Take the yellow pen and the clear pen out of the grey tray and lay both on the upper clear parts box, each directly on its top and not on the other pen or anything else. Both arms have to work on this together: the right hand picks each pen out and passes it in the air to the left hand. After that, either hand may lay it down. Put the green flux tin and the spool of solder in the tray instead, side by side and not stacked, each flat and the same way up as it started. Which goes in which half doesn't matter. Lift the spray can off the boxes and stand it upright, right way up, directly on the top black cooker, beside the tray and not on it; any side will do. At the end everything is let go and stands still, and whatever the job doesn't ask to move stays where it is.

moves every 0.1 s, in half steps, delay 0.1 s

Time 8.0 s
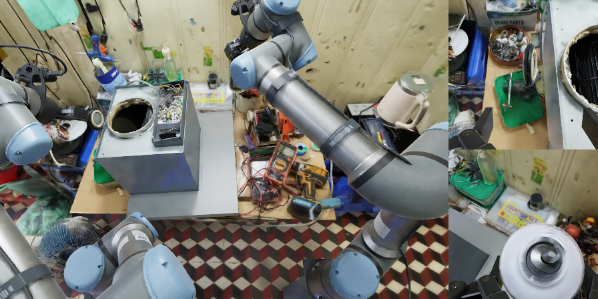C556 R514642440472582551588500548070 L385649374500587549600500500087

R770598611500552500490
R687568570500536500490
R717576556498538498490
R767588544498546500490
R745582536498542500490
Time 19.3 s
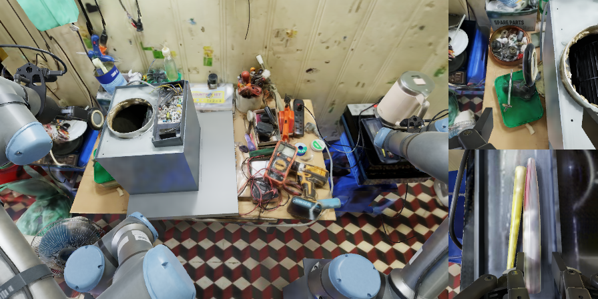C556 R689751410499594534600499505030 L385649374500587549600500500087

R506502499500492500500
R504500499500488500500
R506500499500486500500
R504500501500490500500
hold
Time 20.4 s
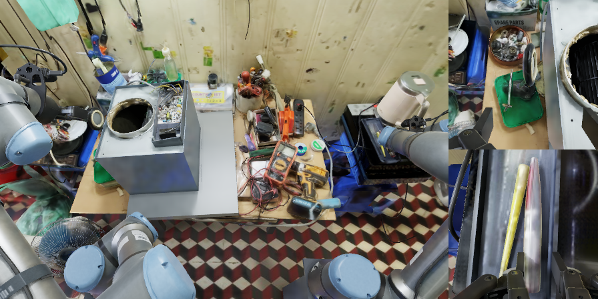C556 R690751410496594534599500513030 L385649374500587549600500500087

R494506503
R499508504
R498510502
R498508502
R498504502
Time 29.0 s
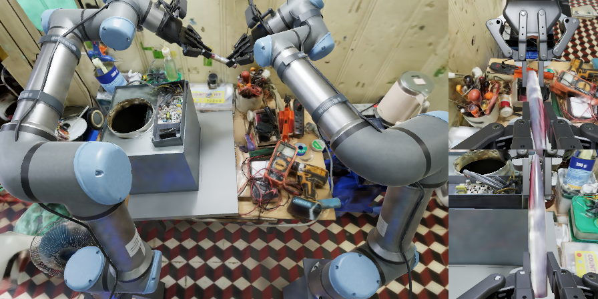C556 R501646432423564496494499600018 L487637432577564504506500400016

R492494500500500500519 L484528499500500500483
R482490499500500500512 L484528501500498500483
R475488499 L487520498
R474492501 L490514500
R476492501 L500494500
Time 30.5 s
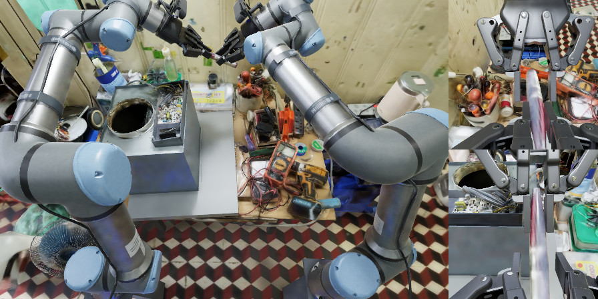C556 R493641431423564496494499600031 L487637432577564505507500400016

R500502500500500500475
R506496501500500500476 L492494500500500500528
R513488502500500500481 L483486497500502500528
R521482502500500500481 L475480497500500500528
R521476502500500500481 L475476497500500500519
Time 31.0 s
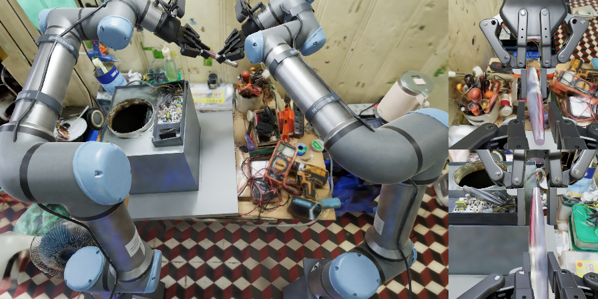C556 R494640431423564496494500600019 L485635432577564504506500400032

R520476500 L475478497500500500507
R518474501 L475476497
R518478501 L475478497
R518476501 L475478497
R520476500 L475476497
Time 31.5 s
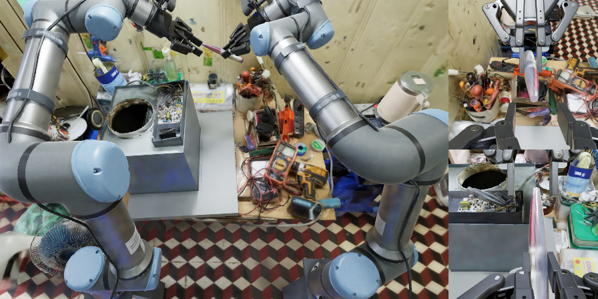C556 R498636432423564496494500600019 L479631431577564504506499400044

R520474500 L475476497
R512484500 L485484497
R504492499 L496494499
hold
hold
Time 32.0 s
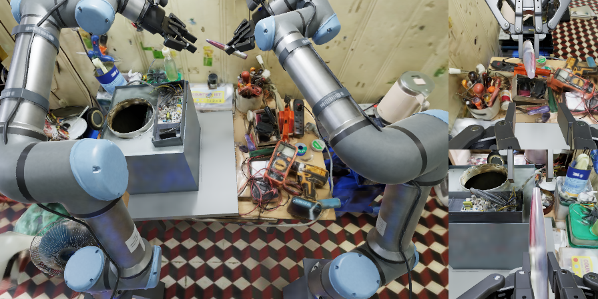C556 R501633432423564496494500600019 L476628431577564504506500400044

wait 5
R494524513499500496490
R480588547501502485490
R463678593503504471490
R449758624506504456490
R466686586502502469490
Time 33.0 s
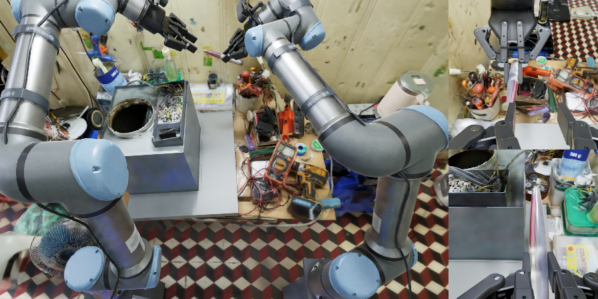C556 R497652442431572498496499600019 L476628431577564504506500400044

R467706582503500465490
R469736583505500462490
R471710573506500466490
R482686554506500470490
R488662543507500472490
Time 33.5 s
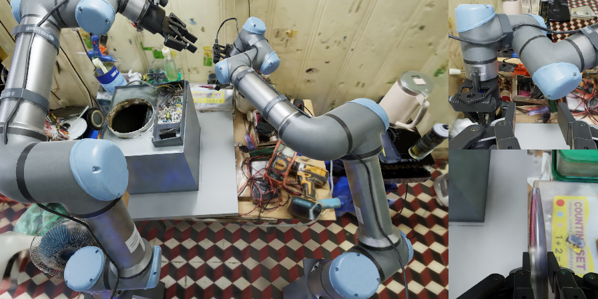C556 R489700460453588501496497600019 L476627431577564504506500400044

R488666541505500473490
R496576519502500487490
R499522506
R500504500
R500504500
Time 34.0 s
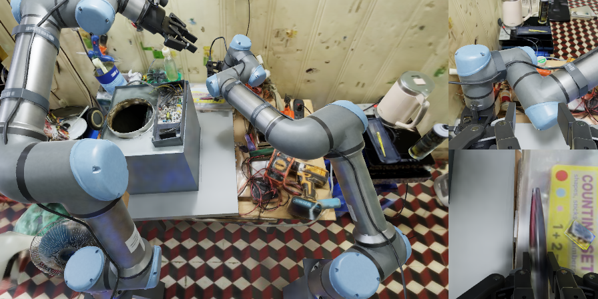C556 R488722466465594503495495600019 L476627431577564504506500400044

R500504500
hold
R500504502
R500504502
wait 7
R500512500
R500524500
R500532500
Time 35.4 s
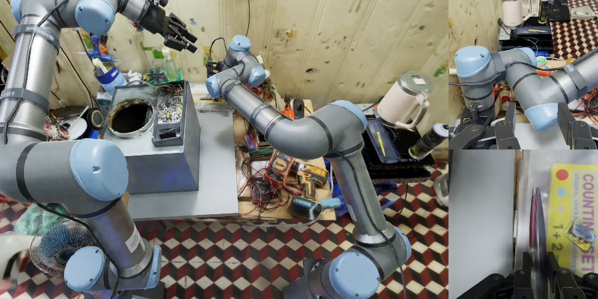C556 R488723466465594503495495600019 L476627431577564504506500400044

R500534498
R500532498
R500532498
R500522500
R500516500
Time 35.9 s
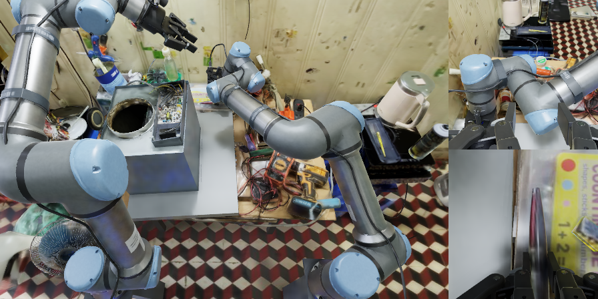C556 R488730466465594503495495600019 L476627431577564504506500400044

R500510498
R500508498
R500506498
R498502500500500500514
R498502500500500500512
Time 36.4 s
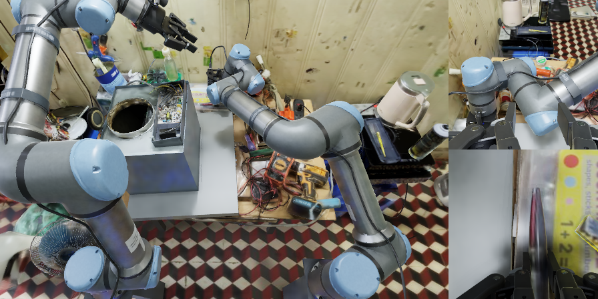C556 R488732466465594503495495600019 L476627431577564504506500400044

R500488500500500500512
R500476500500500500505
R500476500
R498470500
R500466500
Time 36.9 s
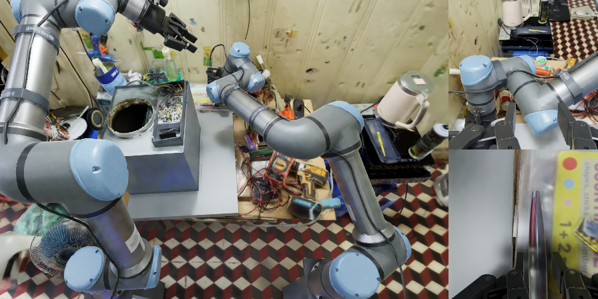C556 R488730466465594503495495600031 L476627431577564504506500400044

R500458500502500500509
R498458500502500500509
R498474500502500500509
R498486500
R500494500
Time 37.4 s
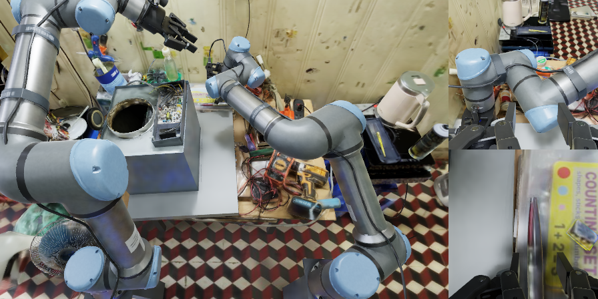C556 R488724466466594503495495600040 L476627431577564504506500400044

R500496500
R500496500
R500496500
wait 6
R516470497500502500500
R557394487500510500500
R608306469498518500500
R644256446498524500500
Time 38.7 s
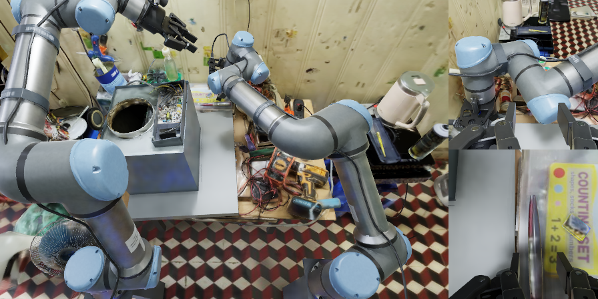C556 R493712464466594505498494600040 L476627431577564504506500400044

R644272434498524500500
R607342443500518500500
R551426470500508500500
R513484491
hold
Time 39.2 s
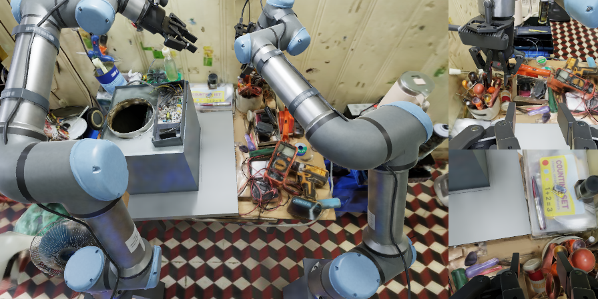C556 R516675454466594509511495599040 L476627431577564504506500400044

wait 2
R522512510500506498500
R586540534498522498500
R683580562498546498500
R781618574498570500500
R709586547498552500500
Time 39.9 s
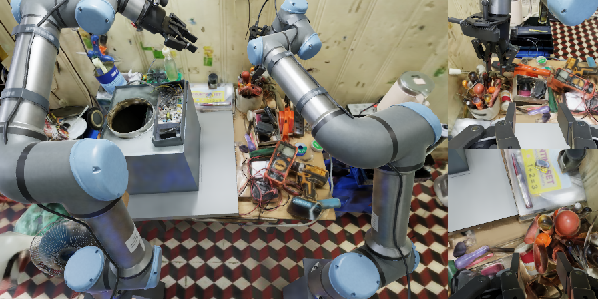C556 R537684461469594513529496596040 L476627431577564504506500400044

R752596527498560500500
R815618498498574500500
R784612492498568500500
R788606453500570502500
R814616407500580502500
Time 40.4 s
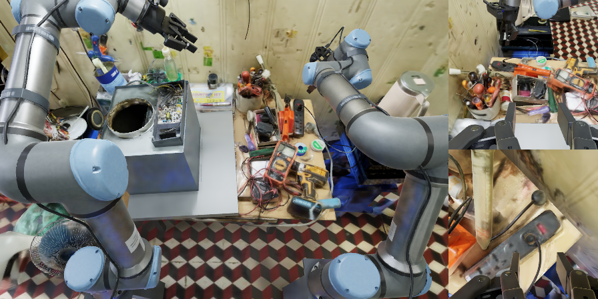C556 R598709464479594526572497569040 L476627431577564504506500400044

R782606409498570502500
R744592384500566502500
R735590355500568502500
R710580364500560502500
R655558374500548502500
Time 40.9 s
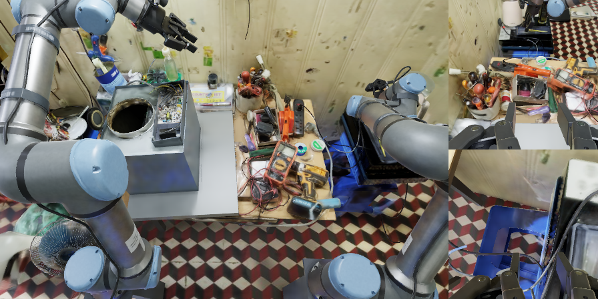C556 R660733438494594533598499519040 L476627431577564504506500400044

R621548387502540500500
R622550381500542500500
R551518447502520500500
R511502486
hold
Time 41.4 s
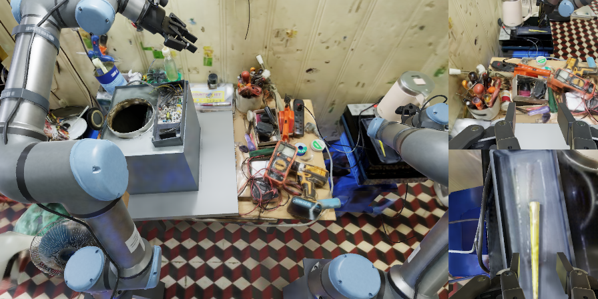C556 R682742418503594534600500494040 L476627431577564504506500400044

hold
hold
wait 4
R501510504500500500486
R502522508500500500486
R502532512500500500486
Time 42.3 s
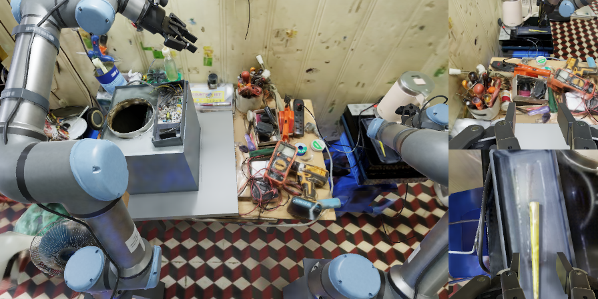C556 R682743418503594535600500493033 L476627431577564504506500400044

R503534514
R501534514
R500534512
R500532512
R502530510
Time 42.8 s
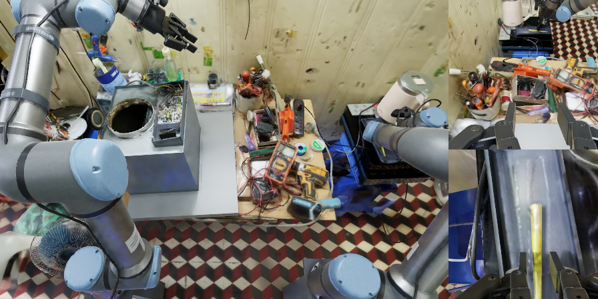C556 R682750421503594535600500493025 L476627431577564504506500400044

R502522508
R501516506
R501510506
R501508504
R502506502
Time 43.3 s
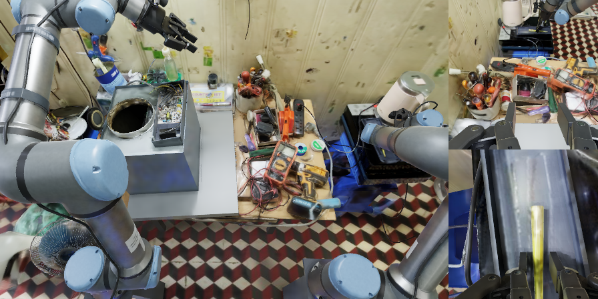C556 R682753422503594535600500493025 L476627431577564504506500400044

R502504500498500500491
R500504500498500500491
R500502500498500500475
R500502500500500500484
R502490500500500500485
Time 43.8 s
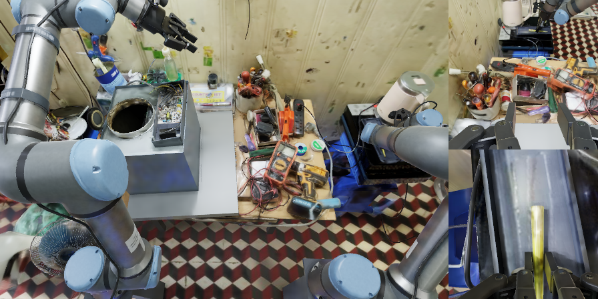C556 R682754422503594534600500493013 L476627431577564504506500400044

R502478500500500500490
R500468500500500500490
R500466502500500500490
R500466502
R502466502
